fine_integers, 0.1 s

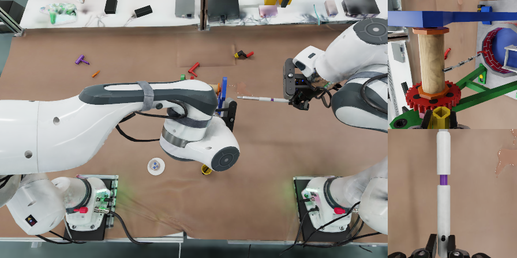R 320 -322 289, 9 -1 -100, 99 -10 9, 14. L 321 39 293, 74 18 -64, -66 7 -75, 18. Camera -10 28 930, 33 2 -94, 0 -100 -3
31983,-32234,28883,22788,20600,904,1352,32147,3916,29266,-16671,16396,-5713,1773

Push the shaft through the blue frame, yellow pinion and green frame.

32307,-30251,29091,22729,20781,969,0,33540,3047,29623,-16679,16067,-6106,0
